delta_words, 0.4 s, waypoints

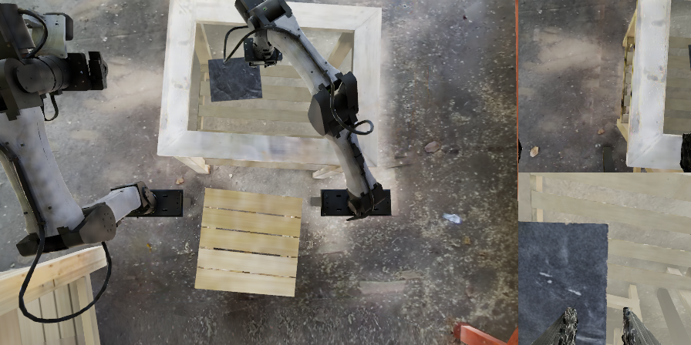R 29 891 403, -6 100 0, 99 6 8, 29. L -344 625 269, -1 88 48, 100 0 1, 94. Camera 941, 3 100 9, 100 -3 0

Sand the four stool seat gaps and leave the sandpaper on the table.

R left 3 down 35 tipright 1 close 1
